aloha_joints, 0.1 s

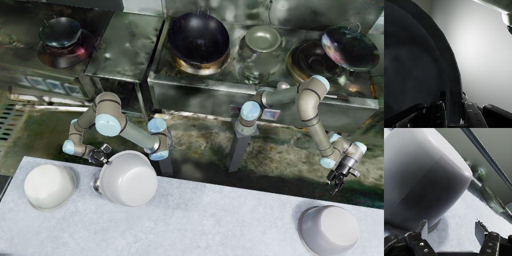R joints -51 -52 96 -135 -159 -136, -572 -617 149, -59 73 -35, 37 63 68, 71. L joints 175 -61 107 -3 -55 -112, -262 579 352, -62 -54 57, 36 44 82, 21. Camera -896 258 1676, 50 -10 -86, -19 -98 0
[3.048, -1.066, 1.868, -0.061, -0.963, -1.953, 0.24, -0.893, -0.903, 1.676, -2.361, -2.780, -2.380, 0.81]

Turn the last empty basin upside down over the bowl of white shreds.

[3.013, -0.924, 1.848, -0.055, -1.027, -2.107, 0.00, -0.893, -0.903, 1.676, -2.361, -2.780, -2.380, 0.80]
